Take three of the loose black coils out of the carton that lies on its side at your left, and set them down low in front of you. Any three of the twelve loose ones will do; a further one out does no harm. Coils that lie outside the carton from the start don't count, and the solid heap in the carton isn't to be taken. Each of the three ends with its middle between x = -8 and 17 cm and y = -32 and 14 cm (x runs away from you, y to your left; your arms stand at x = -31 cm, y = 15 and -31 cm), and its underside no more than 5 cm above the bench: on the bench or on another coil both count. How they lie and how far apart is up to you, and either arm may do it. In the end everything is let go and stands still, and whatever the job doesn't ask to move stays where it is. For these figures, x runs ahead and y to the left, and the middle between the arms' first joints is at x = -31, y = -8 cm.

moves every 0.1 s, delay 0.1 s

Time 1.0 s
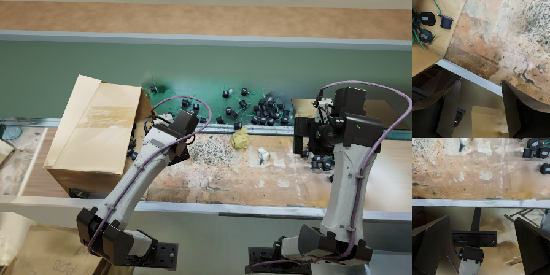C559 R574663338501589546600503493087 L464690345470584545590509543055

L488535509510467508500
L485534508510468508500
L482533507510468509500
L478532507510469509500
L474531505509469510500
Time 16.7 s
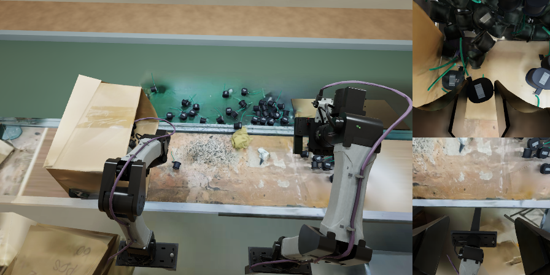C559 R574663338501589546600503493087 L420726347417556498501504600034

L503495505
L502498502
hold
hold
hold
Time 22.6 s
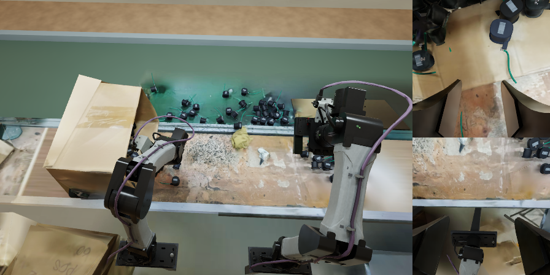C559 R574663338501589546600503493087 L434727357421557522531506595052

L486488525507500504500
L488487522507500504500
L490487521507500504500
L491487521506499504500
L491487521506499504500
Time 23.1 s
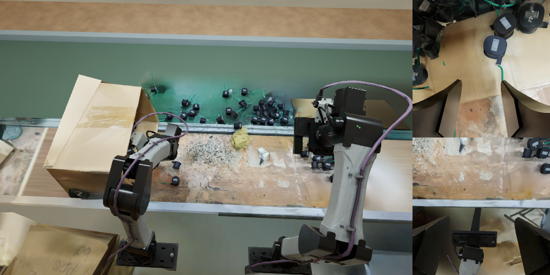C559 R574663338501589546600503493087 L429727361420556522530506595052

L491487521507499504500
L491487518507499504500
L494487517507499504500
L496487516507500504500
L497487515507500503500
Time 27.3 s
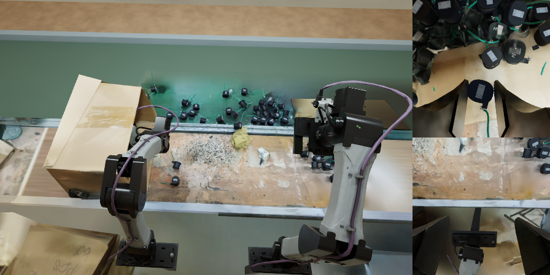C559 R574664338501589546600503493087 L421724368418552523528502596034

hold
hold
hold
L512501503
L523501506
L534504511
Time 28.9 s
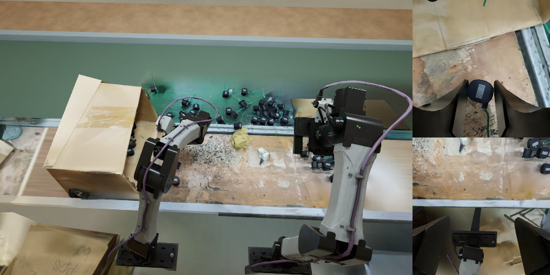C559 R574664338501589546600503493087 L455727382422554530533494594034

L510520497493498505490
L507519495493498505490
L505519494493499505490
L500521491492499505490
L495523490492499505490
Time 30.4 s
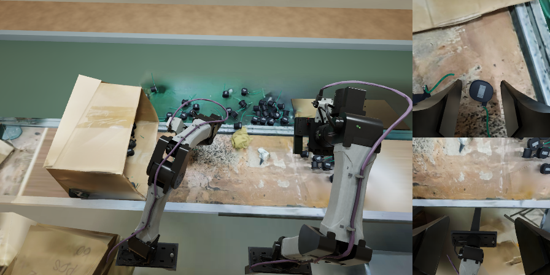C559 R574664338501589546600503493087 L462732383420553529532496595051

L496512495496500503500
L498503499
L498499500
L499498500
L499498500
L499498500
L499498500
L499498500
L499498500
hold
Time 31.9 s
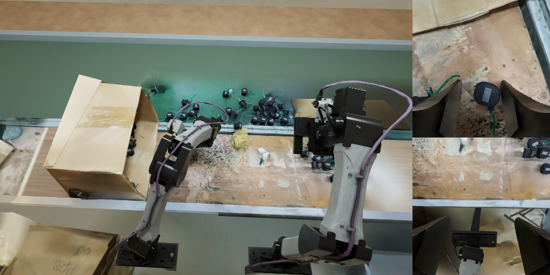C559 R574664338501589546600503493087 L461734381418552526532503595051

L516454493
L508471491
L499486490
L498488494
L499489497
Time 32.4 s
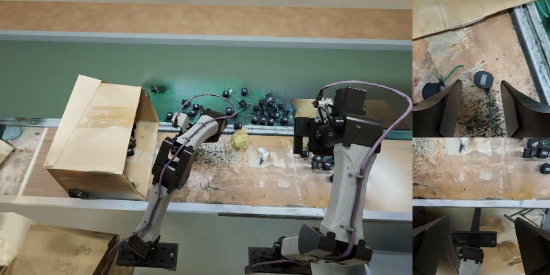C559 R574664338501589546600503493087 L466723380418551527533503594051

L500490498
L501490499502499498500
L501491500502499497500
L501491501502499497500
L502493501502499497500
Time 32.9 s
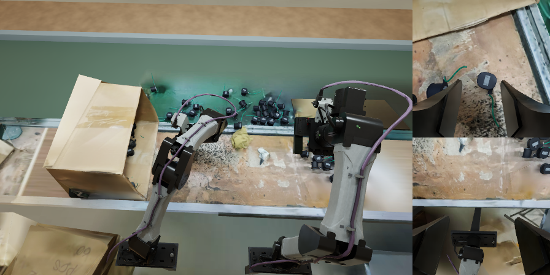C559 R574664338501589546600503493087 L466722379418550526532504595051

L501496501
hold
L500502499
L500502500
hold
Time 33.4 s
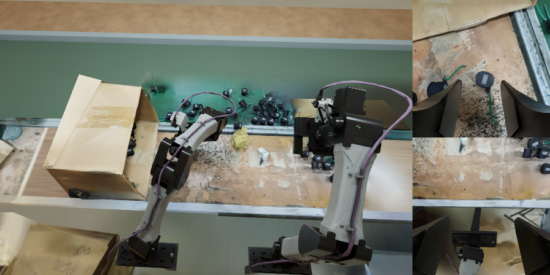C559 R574664338501589546600503493087 L466721380419552526532502595051

hold
hold
hold
hold
hold
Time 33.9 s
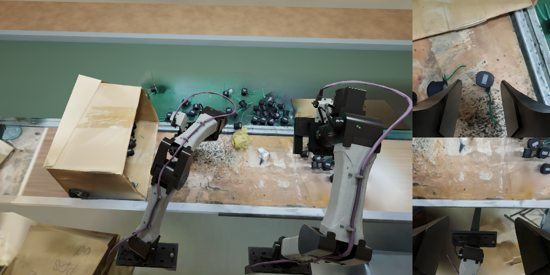C559 R574664338501589546600503493087 L466721380419552526531501595051

hold
hold
hold
hold
hold
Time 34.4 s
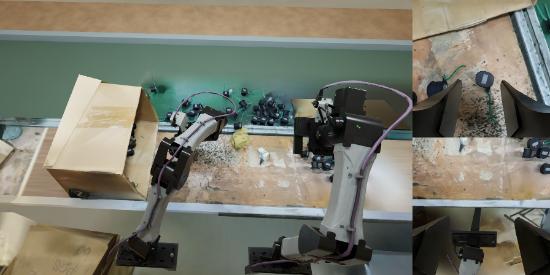C559 R574664338501589546600503493087 L466721380419552526531501595051

hold
hold
hold
hold
hold
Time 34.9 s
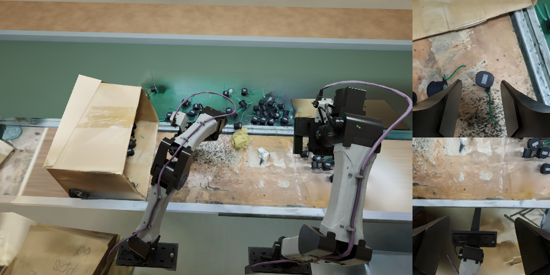C559 R574664338501589546600503493087 L466720380419552526531501595051

done
